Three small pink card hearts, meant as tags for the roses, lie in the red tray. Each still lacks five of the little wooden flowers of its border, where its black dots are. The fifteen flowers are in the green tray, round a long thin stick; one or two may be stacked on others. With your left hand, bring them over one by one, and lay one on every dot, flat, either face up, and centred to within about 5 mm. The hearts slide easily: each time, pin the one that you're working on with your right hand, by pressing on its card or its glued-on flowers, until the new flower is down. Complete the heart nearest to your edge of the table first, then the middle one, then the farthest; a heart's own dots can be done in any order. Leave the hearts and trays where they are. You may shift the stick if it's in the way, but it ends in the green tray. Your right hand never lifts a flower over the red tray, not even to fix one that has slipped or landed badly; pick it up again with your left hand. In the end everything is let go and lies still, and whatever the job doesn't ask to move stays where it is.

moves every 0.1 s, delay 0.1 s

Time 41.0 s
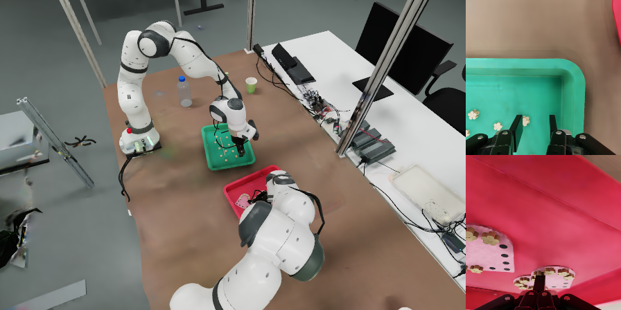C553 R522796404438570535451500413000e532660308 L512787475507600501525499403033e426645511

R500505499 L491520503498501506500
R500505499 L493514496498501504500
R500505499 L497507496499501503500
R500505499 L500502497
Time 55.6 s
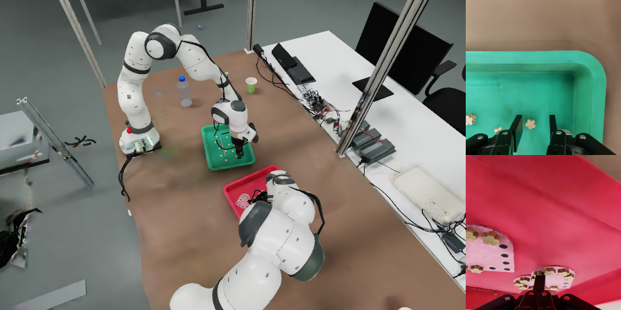C553 R522796404438570535451500413000e532660308 L510794475503600499524498403033e430648512

R500505499 L498497502
R500505499 L499497501
R500505499 L499497501
R500505499 L499497501
R500505499 L499498501
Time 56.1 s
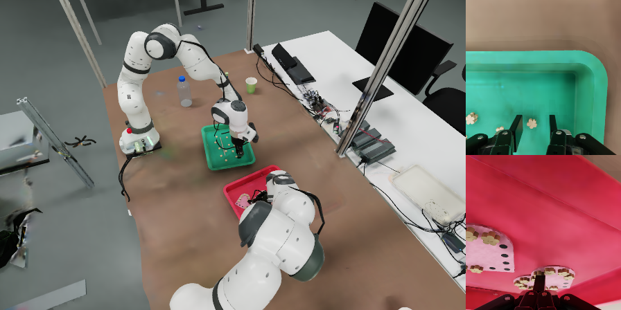C553 R522796404438570535451500413000e532660308 L510794475502600499524499403033e430648512

R500505499
R500505499 L498500500
R500505499 L498501500
R500505499 L498501500
R500505499 L496504501
R500505499 L495506502500500501500
R500505499 L493509502500500502500
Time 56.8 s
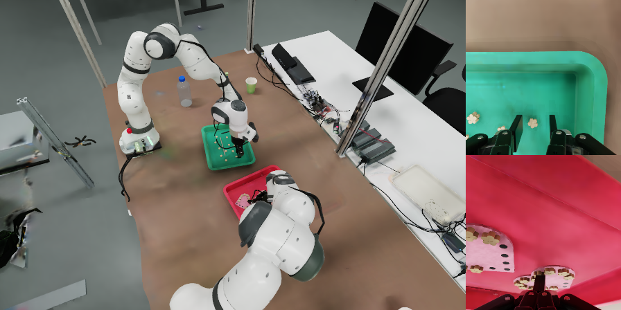C553 R522796404438570535451500413000e532660308 L509794475502600500524499403033e430647512

R500505499 L493511503
R500505499 L494512503500500502500
R500505499 L495512503
R500505499 L498512501
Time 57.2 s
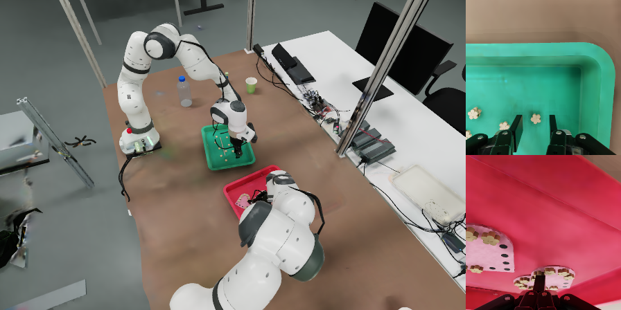C553 R522796404438570535451500413000e532660308 L507795476500600500524500403033e430647512

R500505499 L500512500
R500505499 L501512499
R500505499 L502512499
R500505499 L503511499
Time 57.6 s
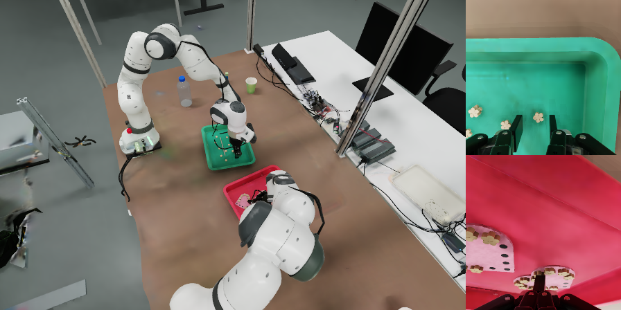C553 R522796404438570535451500413000e532660308 L506796476499600501524501403033e430648512

R500505499 L504510499
R500505499 L504509498
R500505499 L505508498
R500505499 L505507498
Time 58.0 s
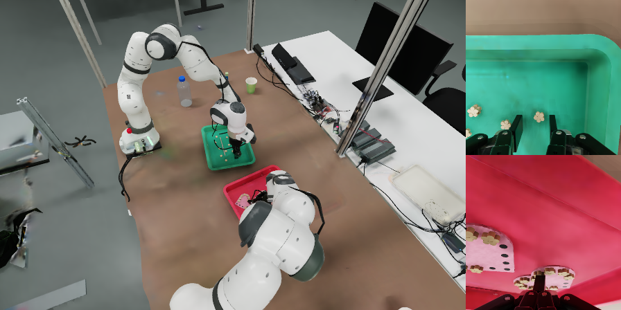C553 R522796404438570535451500413000e532660308 L506797476499600501524501403033e431648512

R500505499 L506505498
R500505499 L506503499
R500505499 L505501499
R500505499 L504500499
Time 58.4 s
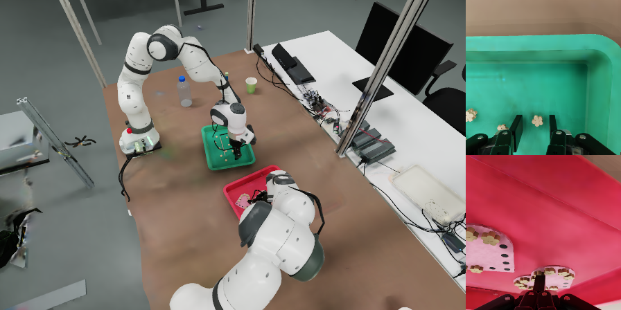C553 R522796404438570535451500413000e532660308 L507799476500600500523500403033e432649513

R500505499 L502499499
R500505499
R500505499
R500505499
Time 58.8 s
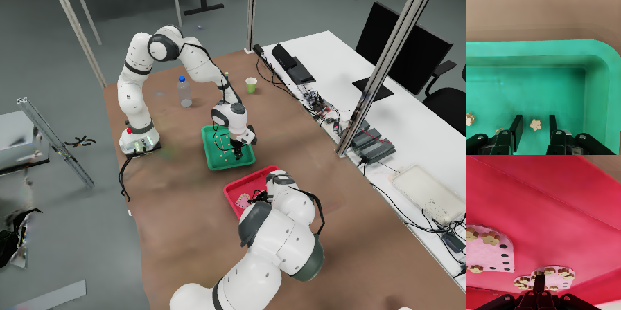C553 R522796404438570535451500413000e532660308 L507799476500600500523500403033e432650513

R500505499
R500505499
R500505499
R500505499
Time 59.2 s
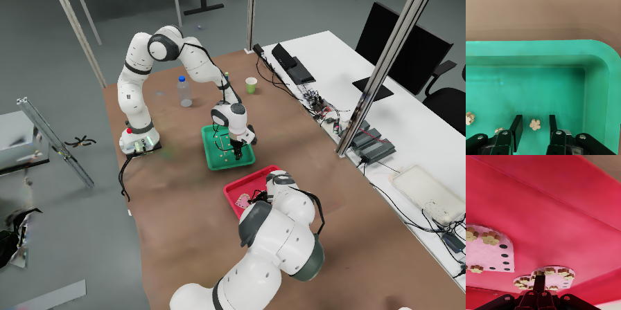C553 R522796404438570535451500413000e532660308 L507799476500600500524500403033e432650513

R500505499
R500505499
R500505499
R500505499
R500505499
R500505499
R500505499
R500505499
R500505499 L498499501500500501467
R500505499 L498499501500500501467
R500505499 L498499501500500501470
R500505499 L498499501500500501480
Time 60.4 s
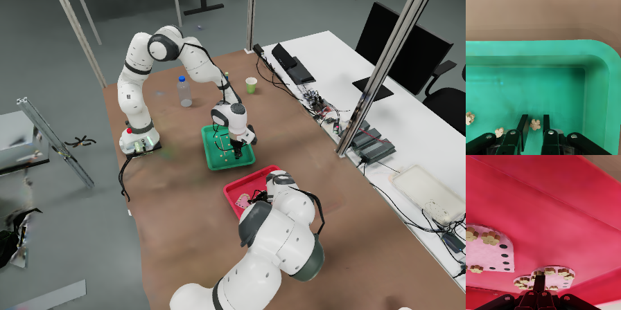C553 R522796404438570535451500413000e532660308 L507799476500600500524500403011e432650513

R500505499 L499499501500500501489
R500505499 L499499501500500501489
R500505499 L499499501500500501489
R500505499
R500505499
